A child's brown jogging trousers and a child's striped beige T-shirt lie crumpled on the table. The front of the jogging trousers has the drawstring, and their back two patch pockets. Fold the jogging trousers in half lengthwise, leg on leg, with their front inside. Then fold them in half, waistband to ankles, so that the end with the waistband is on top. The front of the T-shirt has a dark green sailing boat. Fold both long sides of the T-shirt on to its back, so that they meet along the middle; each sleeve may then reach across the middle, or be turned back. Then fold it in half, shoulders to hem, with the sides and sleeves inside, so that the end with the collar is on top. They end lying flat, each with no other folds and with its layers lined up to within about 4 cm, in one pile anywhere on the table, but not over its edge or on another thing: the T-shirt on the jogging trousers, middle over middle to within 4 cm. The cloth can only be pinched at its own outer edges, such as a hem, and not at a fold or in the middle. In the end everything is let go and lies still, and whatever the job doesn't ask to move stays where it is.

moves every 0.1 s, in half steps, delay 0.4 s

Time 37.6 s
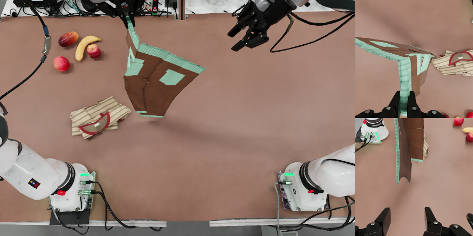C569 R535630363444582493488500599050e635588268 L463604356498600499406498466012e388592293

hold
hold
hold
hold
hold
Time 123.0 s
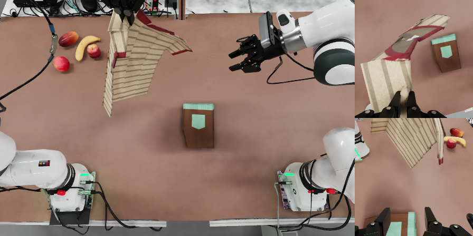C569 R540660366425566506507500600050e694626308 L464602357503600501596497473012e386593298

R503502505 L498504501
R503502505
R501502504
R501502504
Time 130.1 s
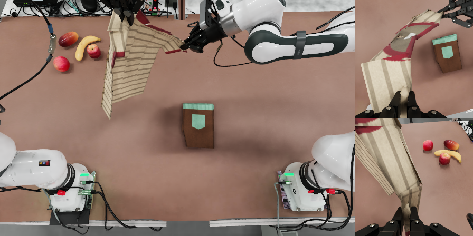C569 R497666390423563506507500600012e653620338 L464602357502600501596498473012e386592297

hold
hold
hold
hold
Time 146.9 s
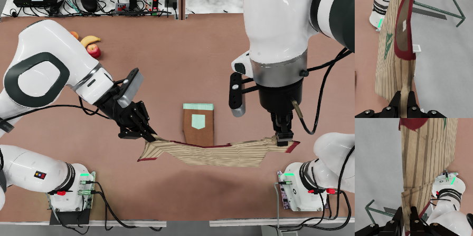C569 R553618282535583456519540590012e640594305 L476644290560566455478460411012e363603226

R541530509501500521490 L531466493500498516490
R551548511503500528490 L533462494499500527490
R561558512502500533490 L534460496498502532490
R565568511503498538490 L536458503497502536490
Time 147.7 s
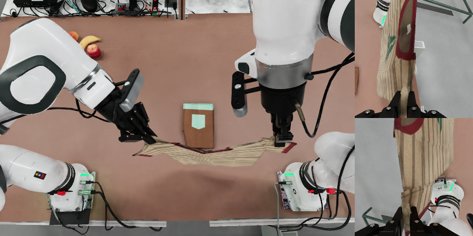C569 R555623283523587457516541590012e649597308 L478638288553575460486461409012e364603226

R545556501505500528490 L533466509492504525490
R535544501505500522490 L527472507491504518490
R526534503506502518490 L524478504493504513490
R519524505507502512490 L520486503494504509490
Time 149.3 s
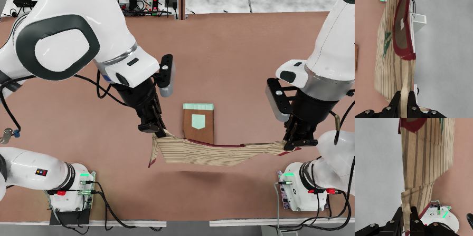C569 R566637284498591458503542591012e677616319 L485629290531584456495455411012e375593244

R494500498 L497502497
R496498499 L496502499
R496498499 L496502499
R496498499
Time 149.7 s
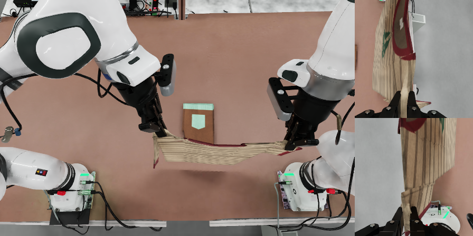C569 R567637284498591458504542591012e678617319 L485629289531584456495455411012e375593245

R496498499
R496498501
R496498501
R497496503 L498504499
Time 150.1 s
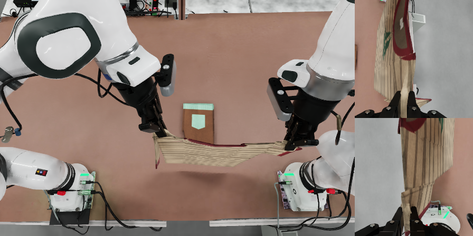C569 R567637283498591458503542591012e678617319 L485629289531584456495455411012e375593245

R497496503 L498504499
R499496504 L498504501
R499496502
hold
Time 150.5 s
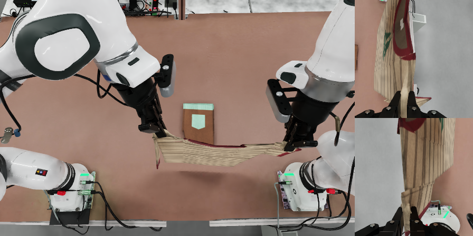C569 R566637283499591458504542591012e677616319 L485629289531585457495456410012e375593244

hold
hold
hold
hold
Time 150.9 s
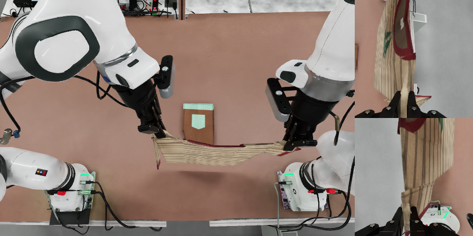C569 R566636283498591458504542591012e677616319 L484630289531585457496456410012e375593244

hold
hold
hold
hold
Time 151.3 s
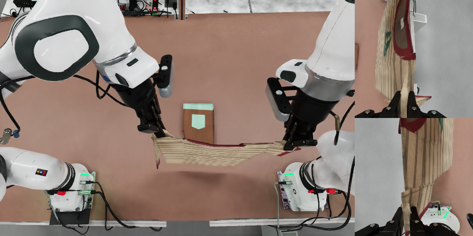C569 R566636283498591458504542591012e677616319 L484630289531585457496456410012e375593244

hold
hold
hold
hold
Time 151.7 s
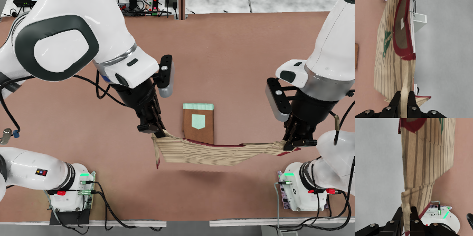C569 R566637283498591458504542591012e677616319 L484630289531585457496456410012e375593244

hold
hold
hold
hold
hold
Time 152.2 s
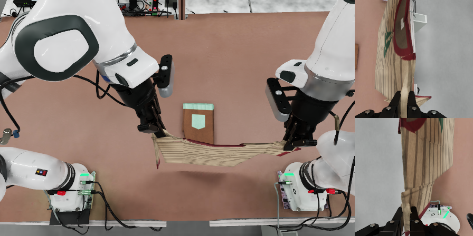C569 R566637283499591458504542591012e677616319 L484630289531585457496456410012e375593244

hold
hold
hold
hold
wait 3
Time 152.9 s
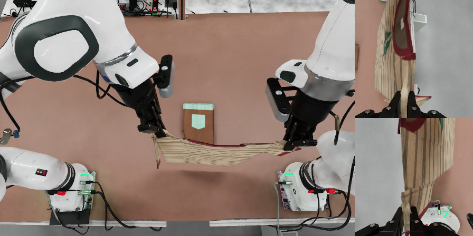C569 R566637283499591458504542591012e677616319 L484630289531585457495456410012e375593244

hold
hold
hold
hold
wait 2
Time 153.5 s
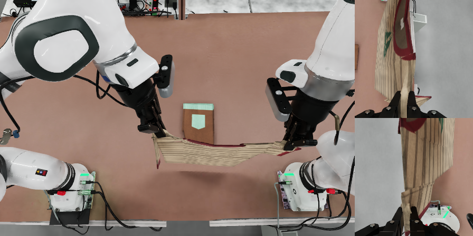C569 R566637284499591458504542591012e677616319 L484630289531585457495456410012e374593244

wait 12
R496498501501500498490 L496502501
R492496500 L492504500501500498490
R481492501500500494490 L481508501500500494490
R471488501501500490490 L471512501501500490490
R452482502500500485490 L452520500502498486490
R438478500501500482490 L438526500505498483490
R429474502502500478490 L430530498505498481490
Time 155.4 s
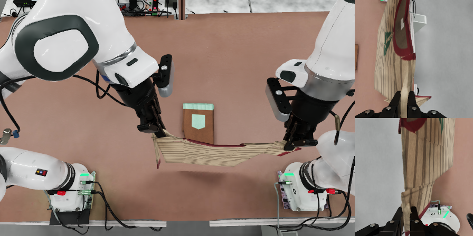C569 R566636283499591458504542591012e675615319 L484630290532584456495455411012e374594243

R425472503502500476490e382432486 L426534497507496481490
R433474503504500478490e393442483 L435532496506496483490
R441476503503500482490 L446528494506496485490
R458480503504502486490 L462522494505498489490
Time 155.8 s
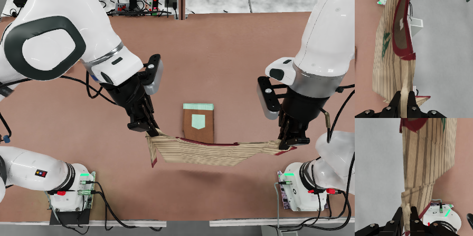C569 R559634283505590457506543590012e667610319 L477632291538581454491454412012e370596238

R471484507503502490490 L472516495504498491490
R483488508502502494490 L485512494
R492494508 L493508494
R496496507 L497504495
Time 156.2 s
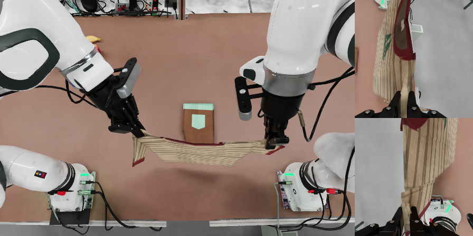C569 R550631283514589458509542590012e655602317 L468635291545578456489456411012e365600231

R498500506 L499502496
R499500504 L499502496
hold
hold
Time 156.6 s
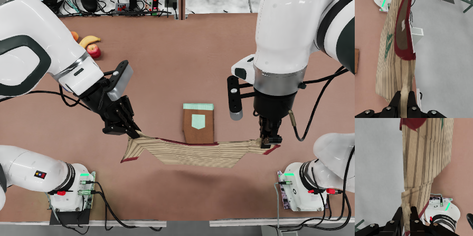C569 R549629283515590458510541591012e650600315 L467637291547577456488457411012e363602228

hold
hold
hold
hold
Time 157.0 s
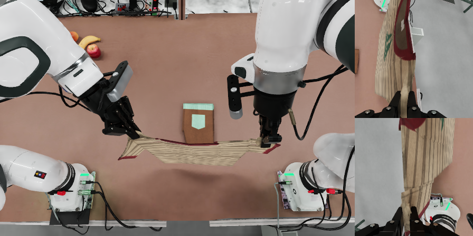C569 R549629284515589458511541591012e650600316 L466636290547577457488457410012e363602227

hold
hold
hold
hold
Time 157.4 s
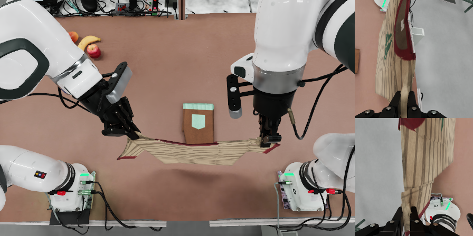C569 R548629284516589458510541591012e650600316 L466637290547577457488458410012e363603226

hold
hold
hold
hold
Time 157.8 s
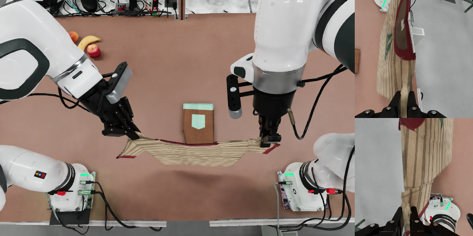C569 R548629284516589458510541591012e650600316 L466637290547577457488458410012e363603226

hold
hold
hold
hold
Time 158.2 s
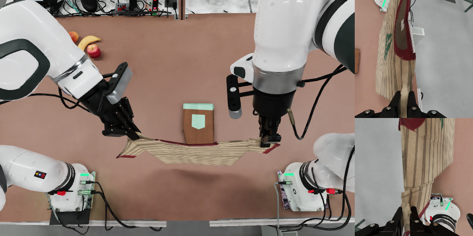C569 R548629284516589458510541591012e650600316 L466637290547577457488458410012e363603226

hold
hold
hold
hold
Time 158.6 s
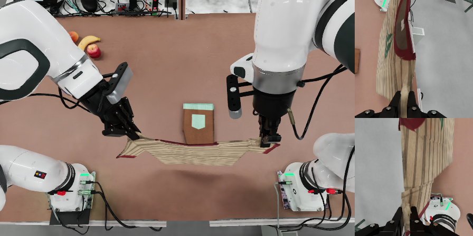C569 R548629284516589458510541591012e650600316 L466637290547577457488458410012e363603226

hold
hold
hold
hold
hold
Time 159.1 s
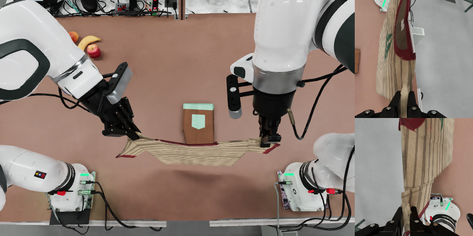C569 R548629284516589458510541591012e650600316 L466637290547577457488458410012e363603226

hold
hold
hold
hold
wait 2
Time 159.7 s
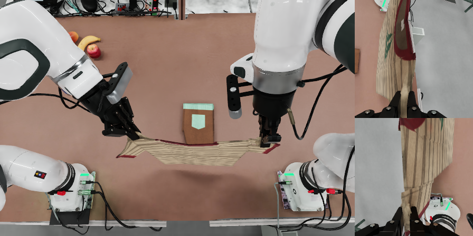C569 R548629284516589458510541591012e650600316 L466637290547577457488458410012e363603226

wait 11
R507516529498502501490 L507510529497500503490
R515534555497502505490 L515522555496500507490
R531580618494502509490 L531558620493502513490
R546622671490502514490 L544590675490504516490
R559656695487500517490 L550616705485508517490
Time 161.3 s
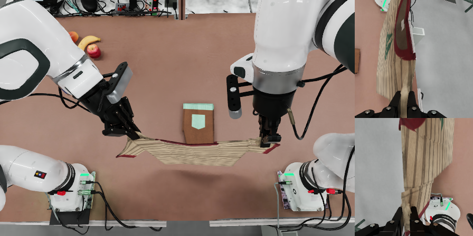C569 R548629284516589458511541591012e651600316 L466637291547577458488458410012e365602228

R563672694484500521490 L554628712481510516490
R557688684482498522490 L558642713480510513490
R549698676483496525490 L561648712480510513490
R537704667484494523490 L561656704480510511490
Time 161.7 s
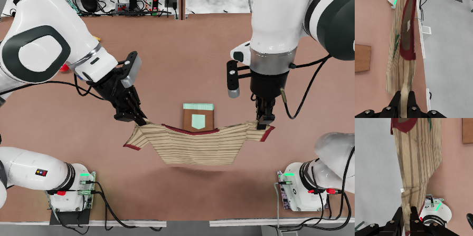C569 R553641307513589456513543590012e656604318 L471647310544579458494456410012e372595244

R527706660486494521490 L561658696480510511490
R515692640487494517490 L557654678481506510490
R500678628490492516490 L553648663483504510490
R486666616490490514490 L550642643485504509490
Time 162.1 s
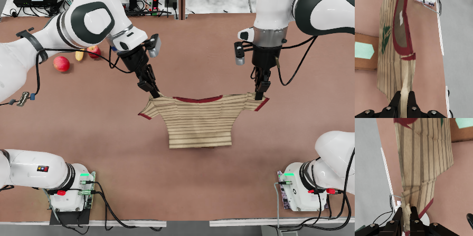C569 R564669340505585448512551585012e666615326 L477670343537578451495448414012e381591282

R478662610489490512490 L546640632489504510490
R472660600489490510490 L542634616491504510490
R468658591489490510490 L535630604491506512490
R465652578492490508490e431600573 L526622589493506511490
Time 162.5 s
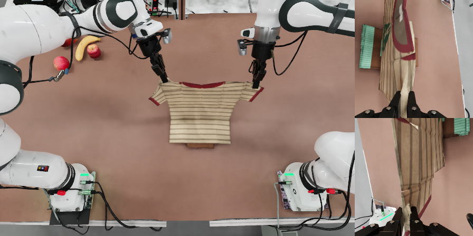C569 R573695364499582442510558581012e667626335 L482693370535574443495440420012e385604319

R462648567494490507490e430596564 L523618580496506509490
R460642558499490504490 L519612571502506509490
R459638553504490501490 L516606564506506510490
R456628540508490502490 L517592554510506509490
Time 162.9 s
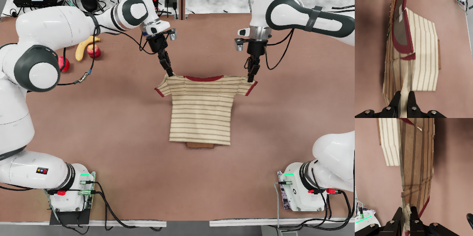C569 R575715382497579439508561579012e661637345 L486713388535572439496437423012e391625339

R455622532512490501490 L516580543514508508490
R457606516512490501490 L515560529515508506490
R458592503510488503490 L512544518515510506490
R457572489506488502490 L511526507513510505490
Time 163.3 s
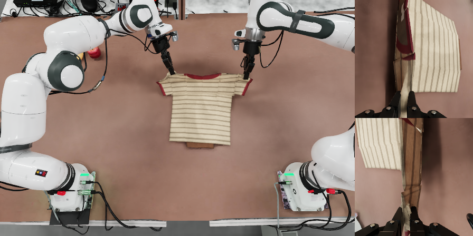C569 R576730394496580440508560580012e655645350 L487730400535572440498437423012e396644347

R456560478501488502490 L513516499511508507490
R455554474499488502490 L512510495511508507490
R456552472499488502490 L512510493509508506490
R456552470499488502490 L511510490509508506490
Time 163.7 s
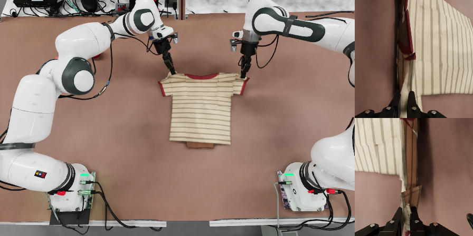C569 R576738400496583445509555583012e652648352 L487737405535574443498440420012e399652348

R457554468500488500490 L511510488509508506490
R459548469499490502490 L511508490507508506490
R469536475499494502490 L506504491505506503490
R488518484
